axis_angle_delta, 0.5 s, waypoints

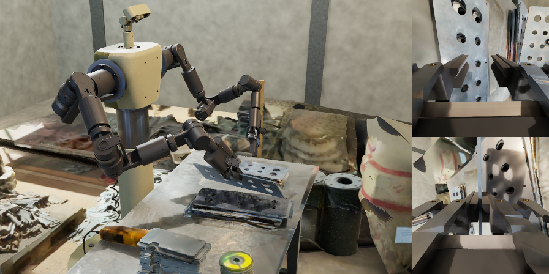R 518 -145 168, 31 62 -73, -14 -72 -67, 4. L 471 261 104, 16 -67 -73, -6 -74 67, 38. Camera 948 -1674 900, -32 88 -34, 94 34 0

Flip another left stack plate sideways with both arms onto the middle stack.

right position: 3.3 -3.1 -3.3; rotation: 0.57 -0.01 0.82 21.4; gripper: 0.0
left position: 0.0 -0.4 -0.2; rotation: 0.15 -0.32 -0.94 0.2; gripper: 4.0
